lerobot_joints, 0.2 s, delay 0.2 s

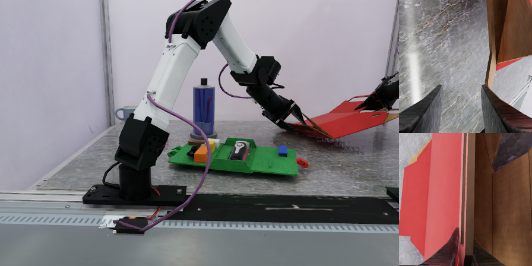R joints -22 117 79 -4 -45 30, 498 -358 110, 74 47 -48, -13 -60 -79, 2. L joints -41 122 83 -5 22 -62, 347 -112 74, 26 -71 -65, 9 -65 75, 29. Camera -551 157 300, 96 4 -26, 4 -100 0
{"right_j1.pos": -21.9, "right_j2.pos": 117.3, "right_j3.pos": 78.5, "right_j4.pos": -3.9, "right_j5.pos": -44.7, "right_j6.pos": 30.4, "right_grip.pos": 3, "left_j1.pos": -40.6, "left_j2.pos": 122.3, "left_j3.pos": 83.5, "left_j4.pos": -5.3, "left_j5.pos": 21.6, "left_j6.pos": -61.8, "left_grip.pos": 34}

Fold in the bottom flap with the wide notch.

{"right_j1.pos": -24.5, "right_j2.pos": 126.5, "right_j3.pos": 73.3, "right_j4.pos": 20.5, "right_j5.pos": -54.1, "right_j6.pos": 38.6, "right_grip.pos": 0, "left_j1.pos": -42.6, "left_j2.pos": 122.5, "left_j3.pos": 87.6, "left_j4.pos": -10.6, "left_j5.pos": 15.5, "left_j6.pos": -61.2, "left_grip.pos": 35}
